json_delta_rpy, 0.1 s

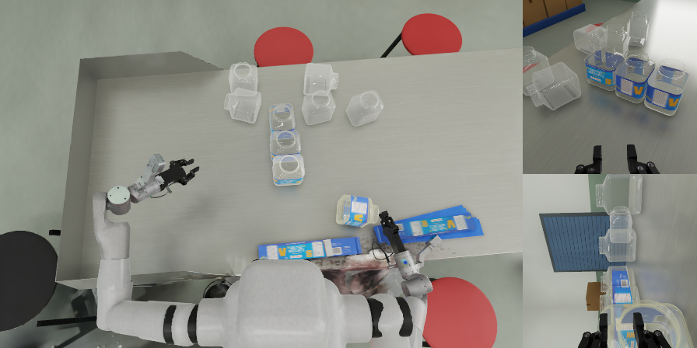R 297 -400 91, 96 27 0, 0 0 -100, 27. L 468 269 226, 54 -75 -37, -81 -58 0, 27. Camera 80 37 1279, 32 0 -95, -4 -100 -1

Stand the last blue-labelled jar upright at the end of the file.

{"right": {"position": {"x": 2.7, "y": 3.1, "z": -0.2}, "grip": 0.40}, "left": {"grip": 0.39}}
